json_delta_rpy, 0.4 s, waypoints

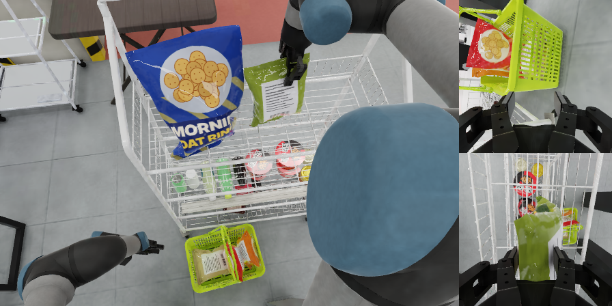R 631 -221 1052, -9 7 -99, -100 -2 9, 43. L 374 301 200, -20 -82 -53, -15 56 -81, 50. Camera 152 1 1651, 42 -7 -91, -15 -99 1

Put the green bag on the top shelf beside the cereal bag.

{"right": {"position": {"x": -4.1, "y": 0.2, "z": -8.6}, "rotation": {"roll": 0.2, "pitch": 0.9, "yaw": 0.0}}, "left": {"position": {"x": 0.1, "y": 0.0, "z": 0.0}, "rotation": {"roll": 0.1, "pitch": 0.0, "yaw": 0.1}}}
